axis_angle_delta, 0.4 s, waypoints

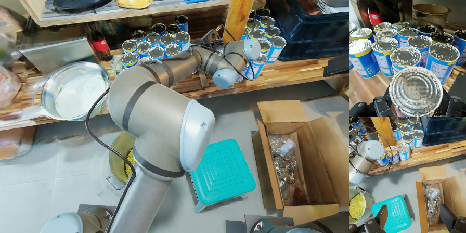R 376 -359 415, 45 1 -89, -2 -100 -2, 87. L 731 -11 107, 47 69 -55, 82 -57 -1, 74. Camera 80 -4 763, 45 6 -89, 6 -100 -4

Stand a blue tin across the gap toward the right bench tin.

right gripper: 8.7
left position: -4.7 -7.2 13.1; rotation: -0.04 0.00 -1.00 26.2; gripper: 5.3
